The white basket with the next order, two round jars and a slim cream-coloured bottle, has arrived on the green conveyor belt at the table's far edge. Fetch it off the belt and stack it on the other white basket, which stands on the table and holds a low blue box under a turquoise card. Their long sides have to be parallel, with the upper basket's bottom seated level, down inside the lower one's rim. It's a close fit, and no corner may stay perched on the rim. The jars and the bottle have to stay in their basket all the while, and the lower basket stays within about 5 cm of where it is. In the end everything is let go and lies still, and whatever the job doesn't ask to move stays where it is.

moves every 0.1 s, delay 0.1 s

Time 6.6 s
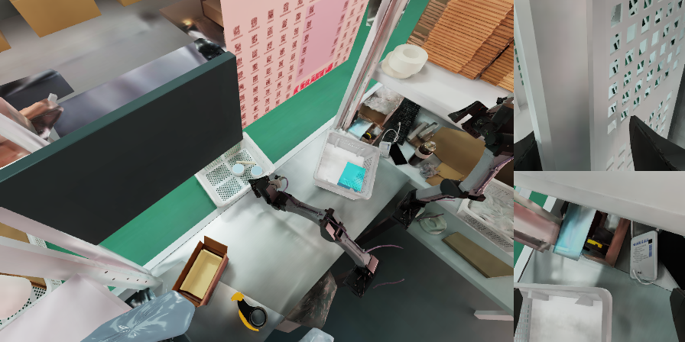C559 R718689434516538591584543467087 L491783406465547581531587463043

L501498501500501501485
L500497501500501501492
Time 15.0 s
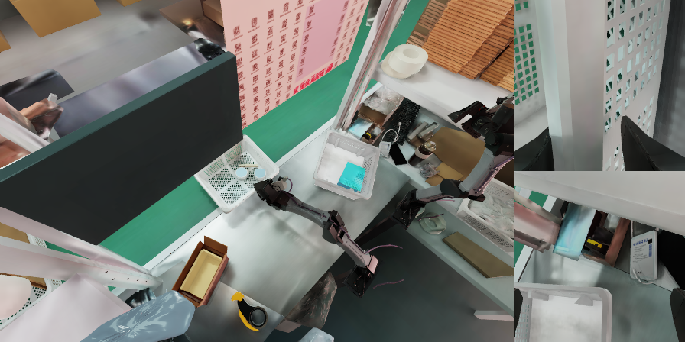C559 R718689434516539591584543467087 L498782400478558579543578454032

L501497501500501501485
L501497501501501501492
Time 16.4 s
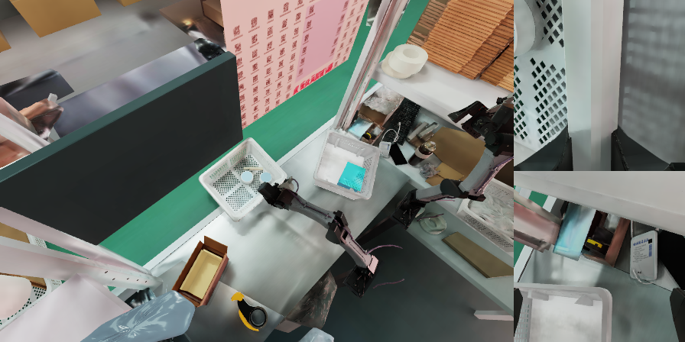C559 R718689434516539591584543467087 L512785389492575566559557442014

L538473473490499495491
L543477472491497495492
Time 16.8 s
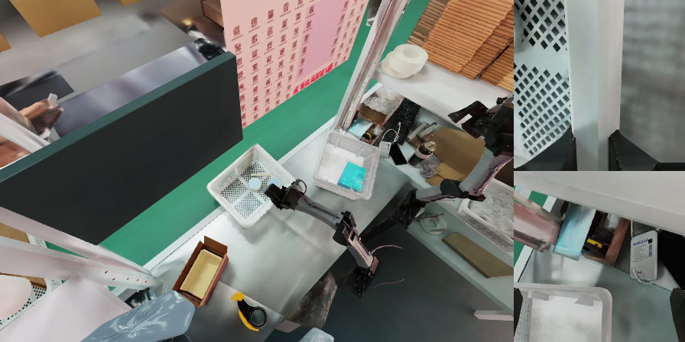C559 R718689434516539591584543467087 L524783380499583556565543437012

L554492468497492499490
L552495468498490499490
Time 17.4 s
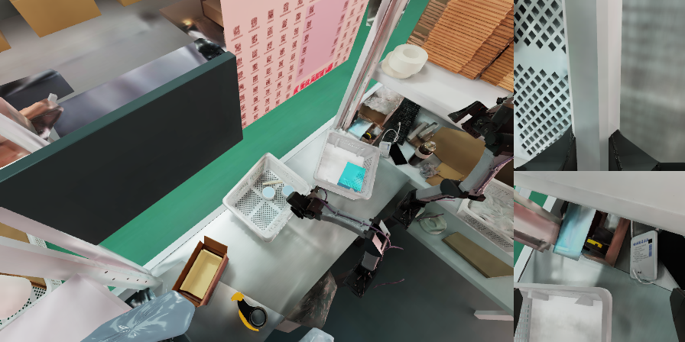C559 R718689434516539591584543467087 L547784368495584554570541441012

L508498493506499494526
L507500496513504488521
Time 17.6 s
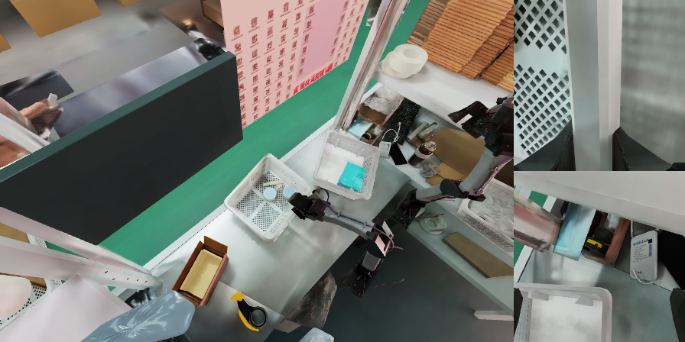C559 R718689434516539591584543467087 L548784367496584554570541442026

L506501496518508484500
L507503498522511481500
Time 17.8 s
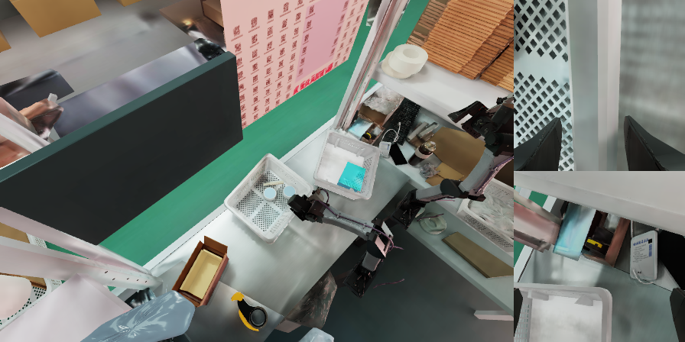C559 R718689434516539591584543467087 L548784367500580559571542443037

L507505504524514480500
L504500508523513483500
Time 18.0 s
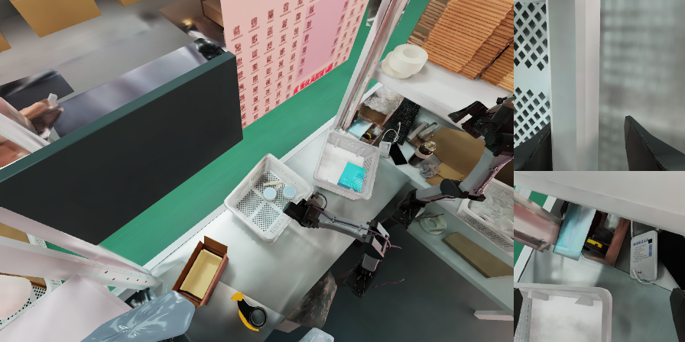C559 R718689434516539591584543467087 L549786365511574566573539444037

L503495509521510487500
L502495508515507492492
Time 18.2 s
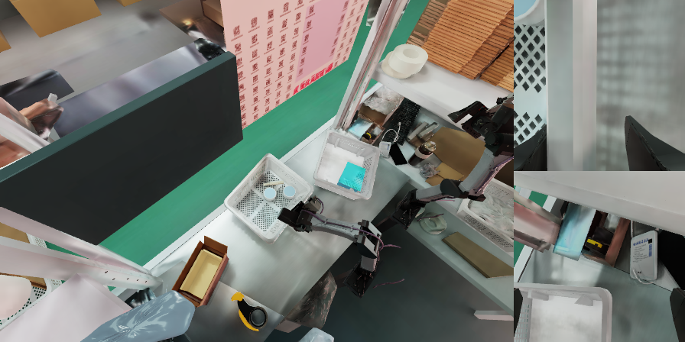C559 R718689434516539591584543467087 L549787366522566572573538443037

L501494506510504496492
L500495503505501498485
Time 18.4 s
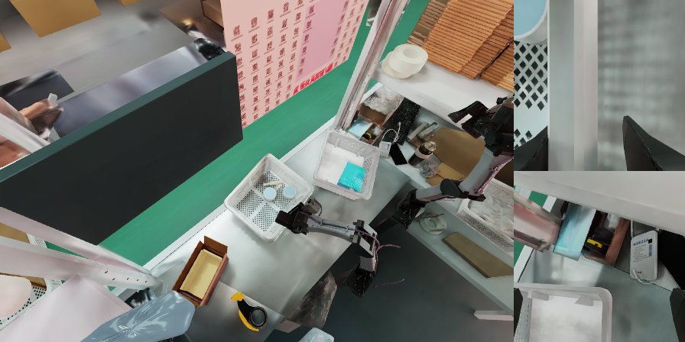C559 R718689434516539591584543467087 L550787367527560576572540443033

L500498501503500497485
L500499499501499497485
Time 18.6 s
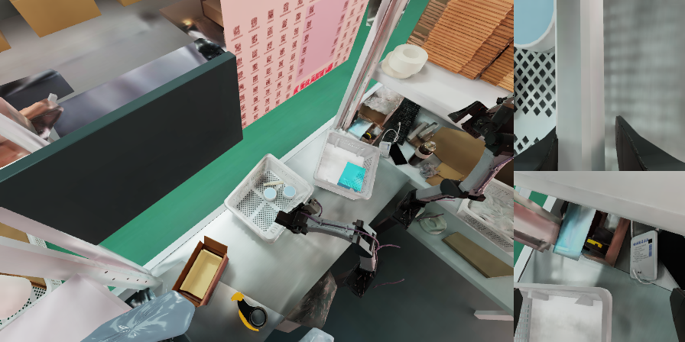C559 R718689434516539591584543467087 L550786368527558577571542443023

L500501498500499496488
L500502497500498496490
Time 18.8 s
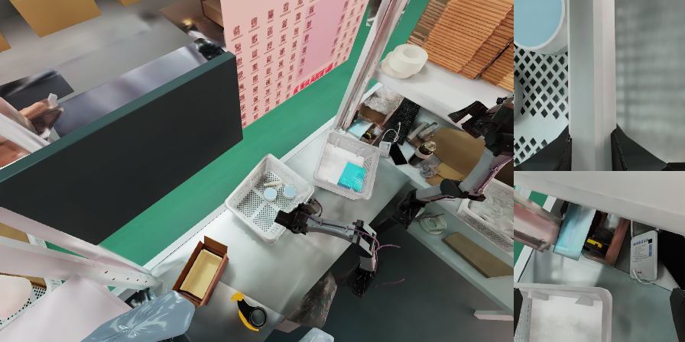C559 R718689434516539591584543467087 L550785368528557578570543443013

L500503497499499497492
L500503497499498497495
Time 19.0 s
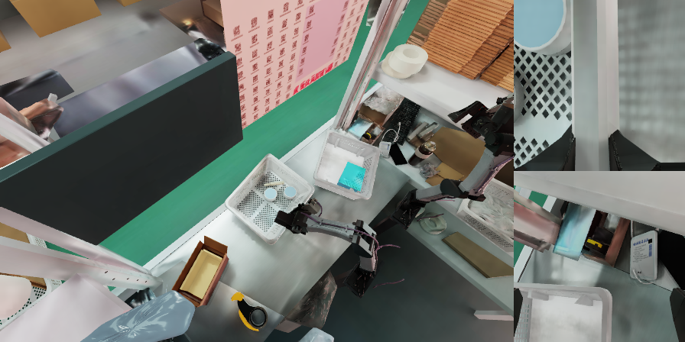C559 R718689434516539591584543467087 L550785368528557578570543443012

L500503498499498497495
L501498497500498499490
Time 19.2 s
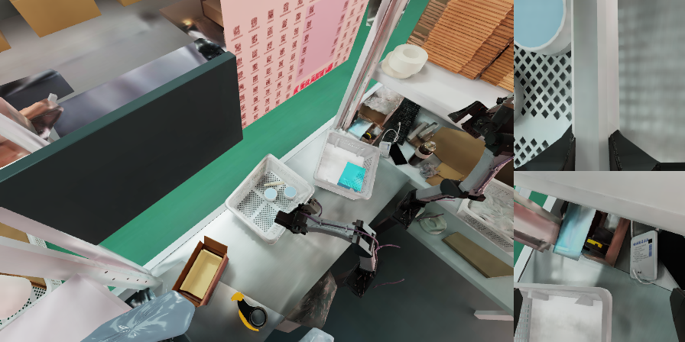C559 R718689434516539591584543467087 L550785368528557578570543443012

L502494496501498500490
L504483494504499503490
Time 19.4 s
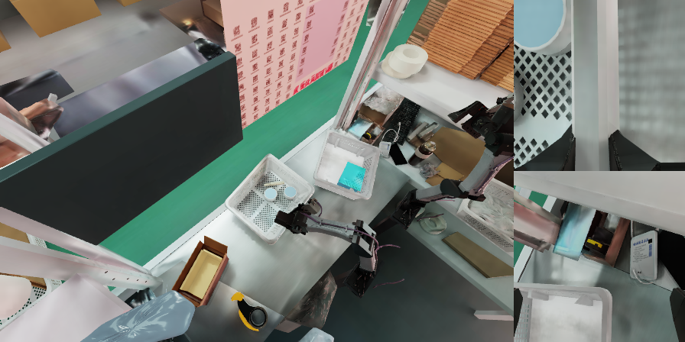C559 R718689434516539591584543467087 L550785368528556578570543443012

L507471492506499506490
L510456492507499508490
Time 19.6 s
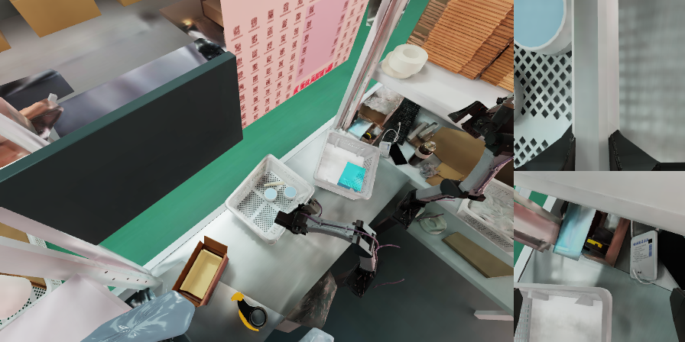C559 R718689434516539591584543467087 L550785367528556578571543444012

L512442494509499511490
L513425499509499511490
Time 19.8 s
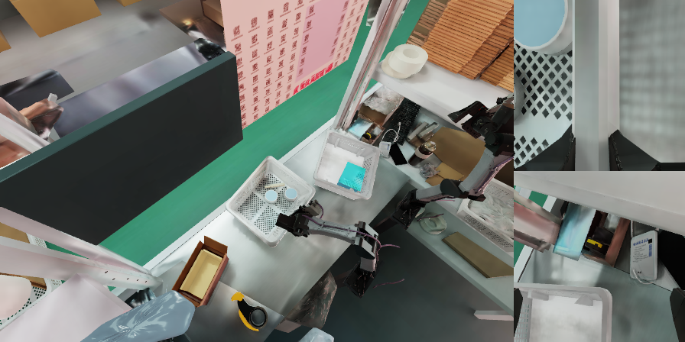C559 R718689434516539591584543467087 L551783365527556578573541445012

L514413503509500512490
L510400508510501514490
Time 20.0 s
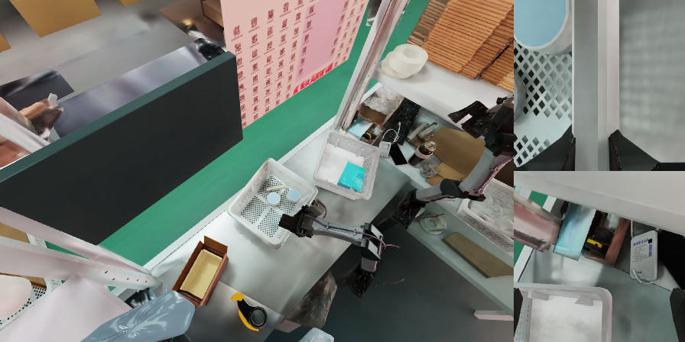C559 R718689434516539591584543467087 L555779362527558577577535446012

L506390513513502518490
L507384517516504520490
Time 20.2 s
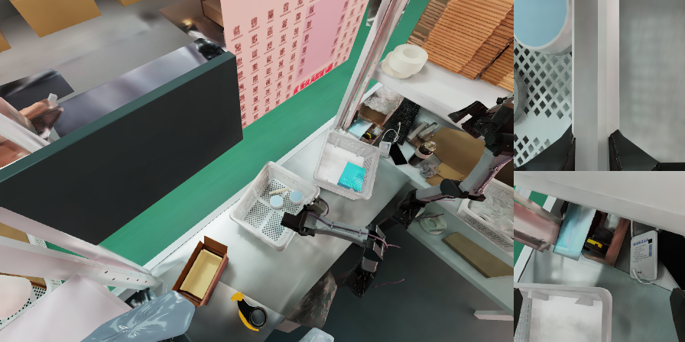C559 R718689434516539591584543467087 L557772360528560575581527448012

L510382518517505522490
L511395519518506523490
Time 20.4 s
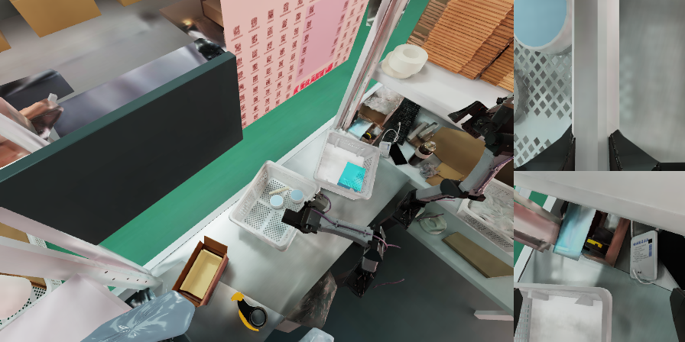C559 R718689434516539591584543467087 L557762359526562574583525450012

L511412519518507522490
L512432517516508520490
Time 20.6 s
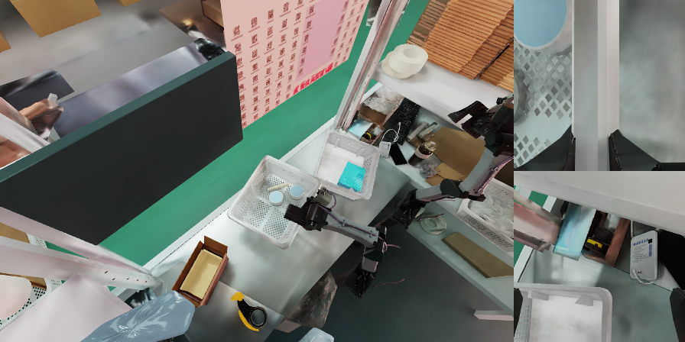C559 R718689434516539591584543467087 L557752360523561576583529452012

L513444516515509518490
L511451517516509519490
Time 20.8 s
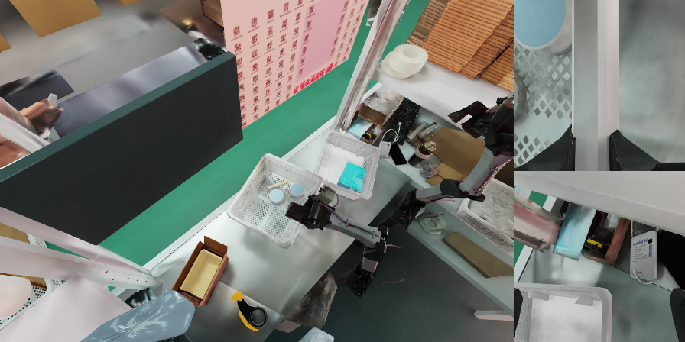C559 R718689434516539591584543467087 L557749360522561576583529453012

L510452517516510519490
L509452517516510520490
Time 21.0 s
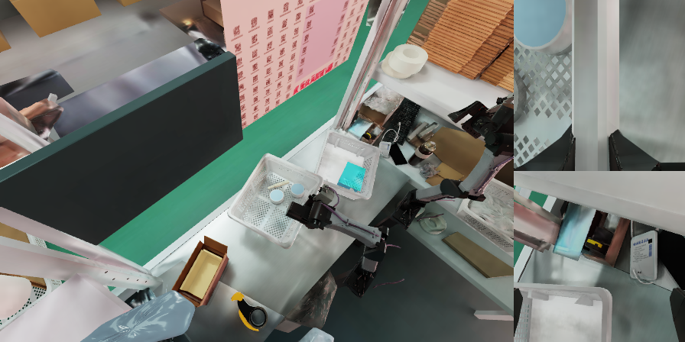C559 R718689434516539591584543467087 L558749360522561576584528453012

L509452517516510520490
L509454515515510519490
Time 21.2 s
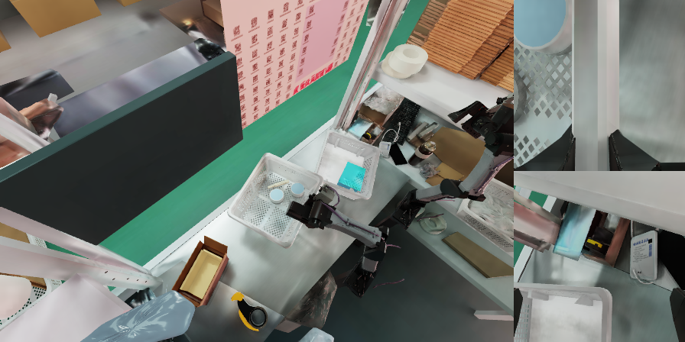C559 R718689434516539591584543467087 L557748361522561576583530452012

L510459510514508516490
L509467506511506512490
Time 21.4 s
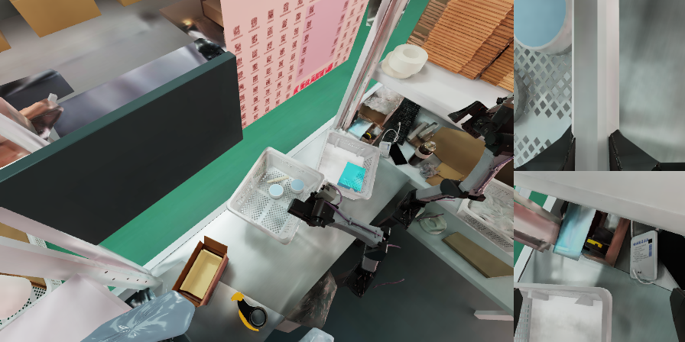C559 R718689434516539591584543467087 L558744363520559578579537451012

L506479504508504508490
L502493503504503503490
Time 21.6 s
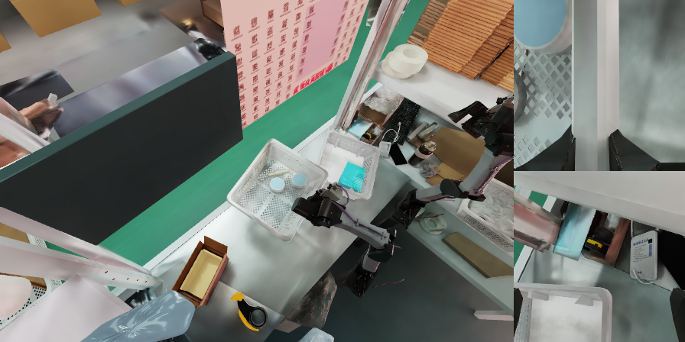C559 R718689434516539591584543467087 L559738363518555581574546452012

L499503501
L498508500
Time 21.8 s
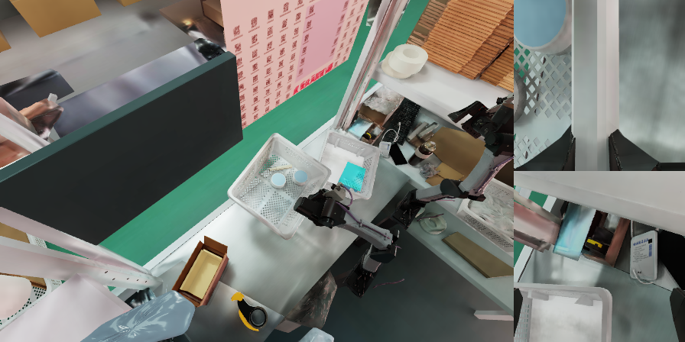C559 R718689434516539591584543467087 L560735364518553583572550452012

L497508499498499498490
L497508499498499498490
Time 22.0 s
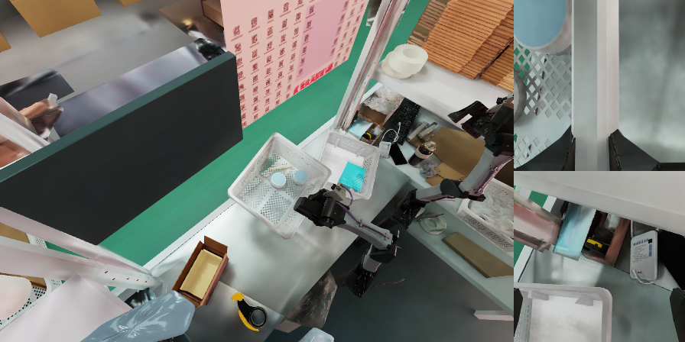C559 R718689434516539591584543467087 L560735364519553583571551452012

L502507502497499497490
L507506505497499497490
L519504513496498497490
L529502518496497497490
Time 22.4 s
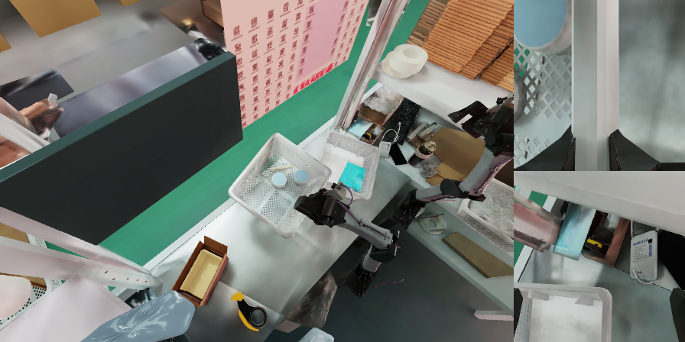C559 R718689434516539591584543467087 L561736366519553582571550451012

L547498522495496495490
L558494523495494495490
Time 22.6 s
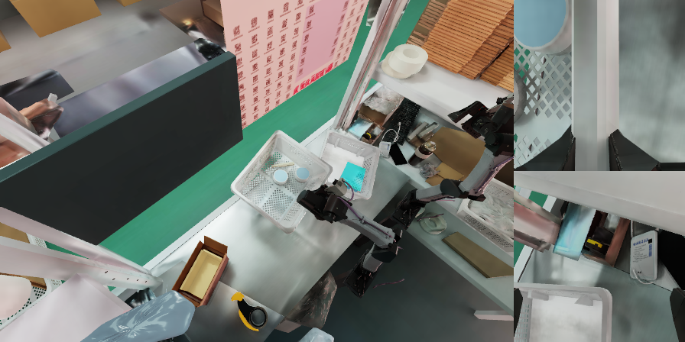C559 R718689434516539591584543467087 L565736371520554582571550450012

L563495525496492496490
L563499526495490496490
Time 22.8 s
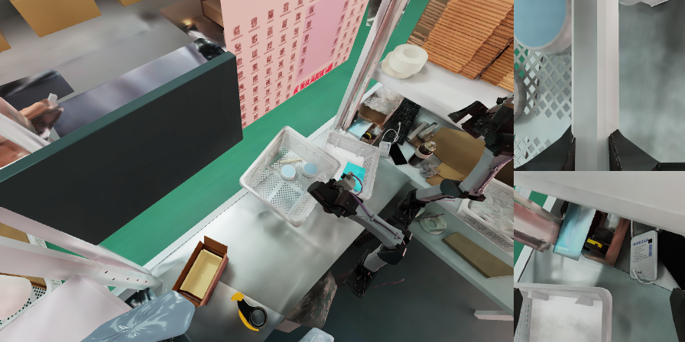C559 R718689434516539591584543467087 L575735377521554582570550449012

L561505525494487495490
L556511525492484496490
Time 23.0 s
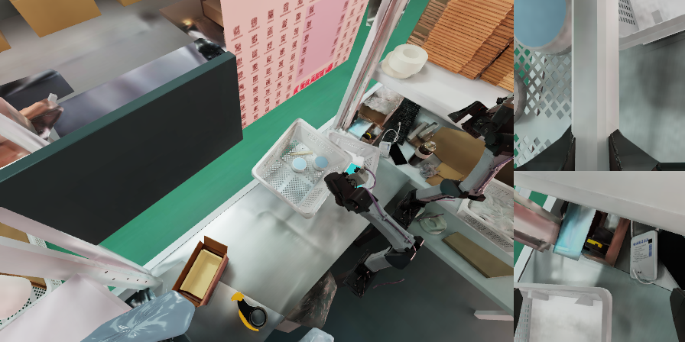C559 R718689434516539591584543467087 L589732384524552582568551448012

L550514526492481497490
L544514526492478500490
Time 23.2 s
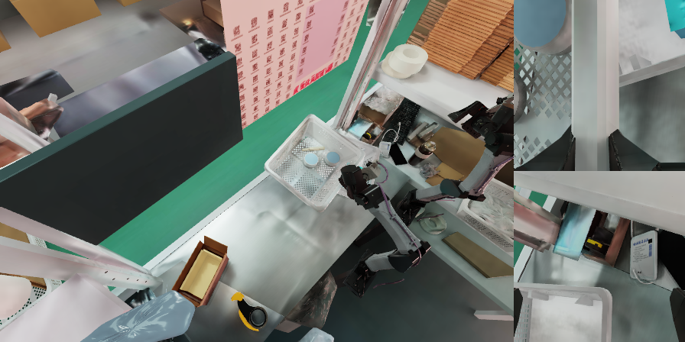C559 R718689434516539591584543467087 L603733391528552581569548446012

L539511528494476502490
L534508530496475504490
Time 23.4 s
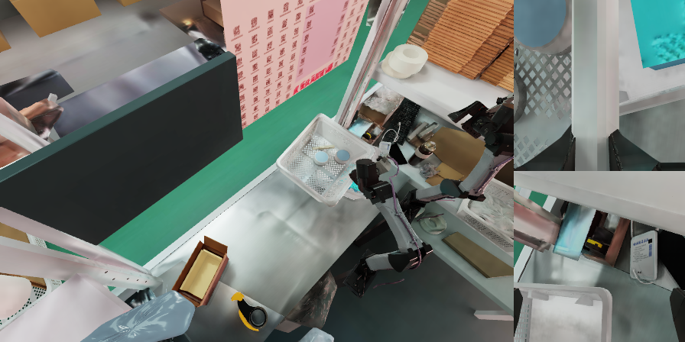C559 R718689434516539591584543467087 L617734396530554579570544444012

L530508535497474505490
L527511540496473506490
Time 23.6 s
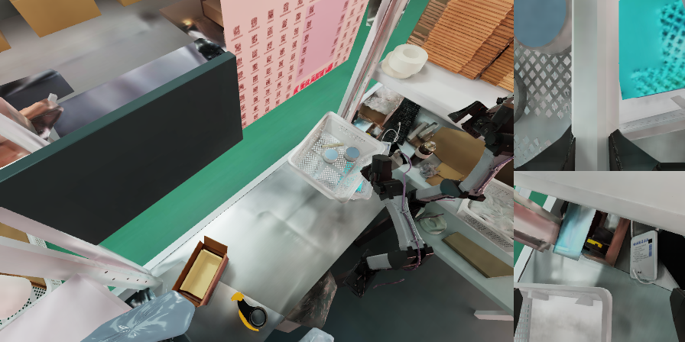C559 R718689434516539591584543467087 L630734400530554579570543444012

L526510545497472506490
L525502547501471507490
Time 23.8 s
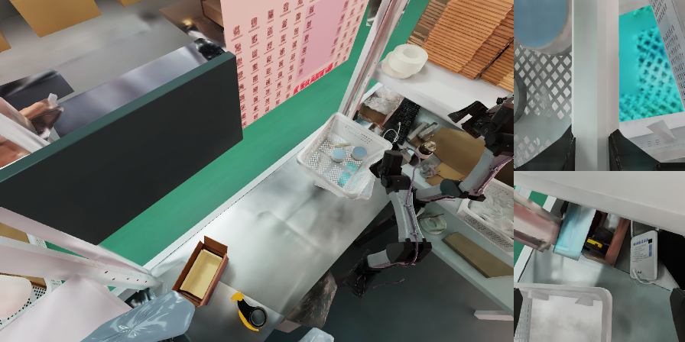C559 R718689434516539591584543467087 L642738406530558576571539442012

L521494546504471508490
L518490545507471509490
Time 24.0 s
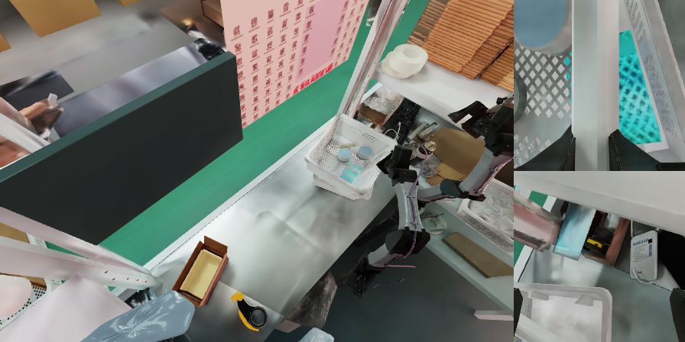C559 R718689434516539591584543467087 L653741412528561574573537442012

L512492542507472509490
L507497538505472509490
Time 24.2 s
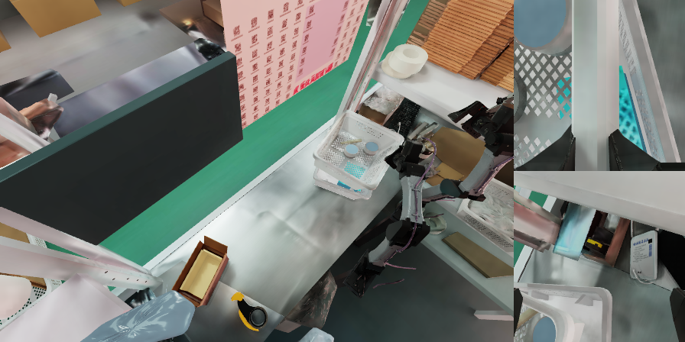C559 R718689434516539591584543467087 L663740419527559576574538444012

L500501534504473508490
L495503531505473508490
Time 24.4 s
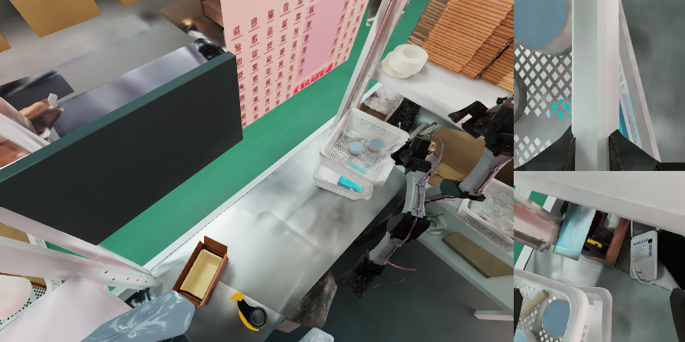C559 R718689434516539591584543467087 L671741424525560576575537445012

L486500525505474509490
L479496520506475509490
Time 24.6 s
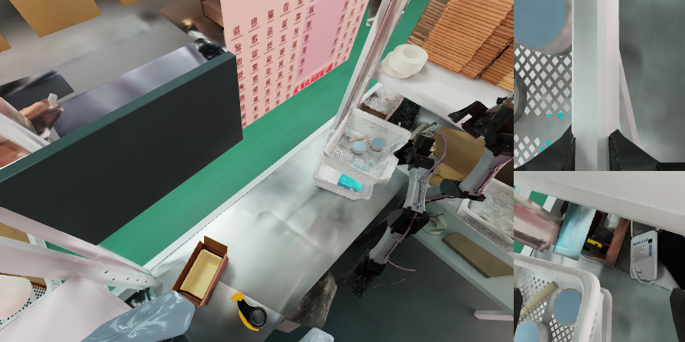C559 R718689434516539591584543467087 L676743427524561576577536447012

L471492515507476510490
L465490512507477510490
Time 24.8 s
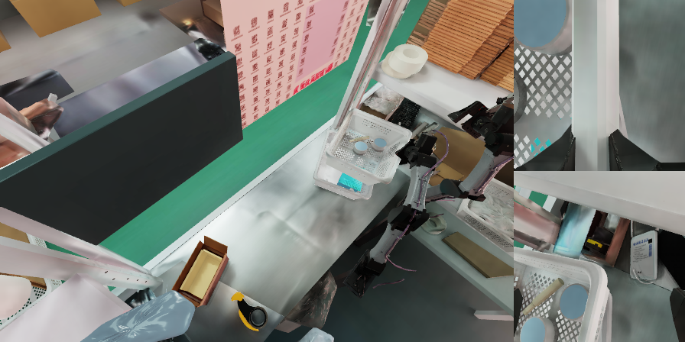C559 R718689434516539591584543467087 L679744429523561575578535447012

L463490510507478511490
L464492510506479511490
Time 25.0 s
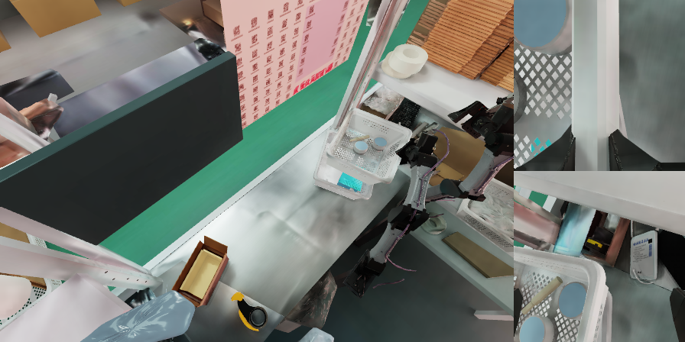C559 R718689434516539591584543467087 L679743429523561576578535449012

L465494509506479510490
L465494510506479510490
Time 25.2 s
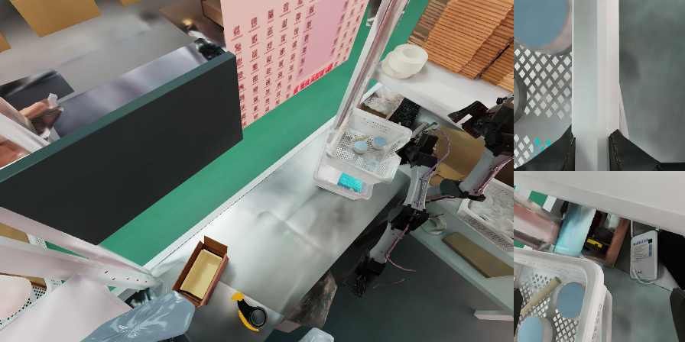C559 R718689434516539591584543467087 L679743429522561576578535449012

L466495509506480510490
L468496508505482510490
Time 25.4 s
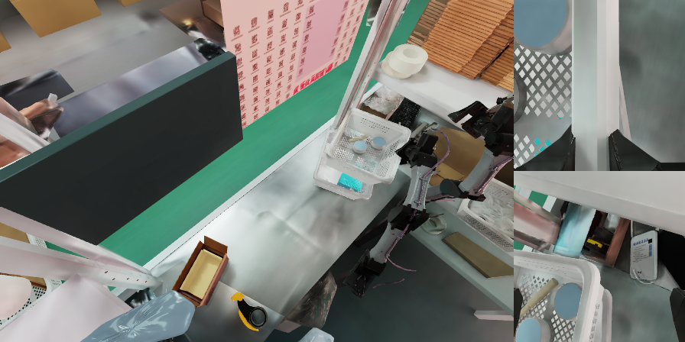C559 R718689434516539591584543467087 L678743429520560577580536451012

L470496507505484510490
L473497506504486510490
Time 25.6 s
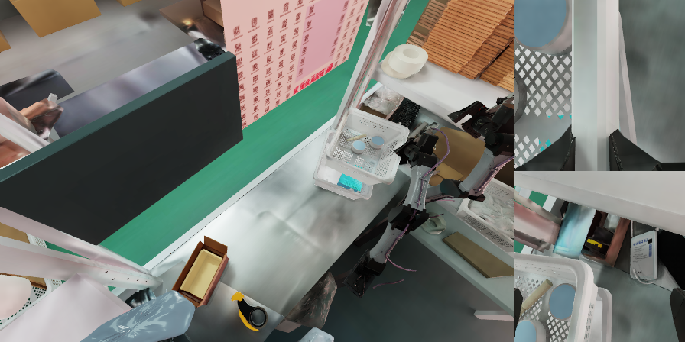C559 R718689434516539591584543467087 L677742430517560579581537455012

L476498505503487509490
L479499504503489508490
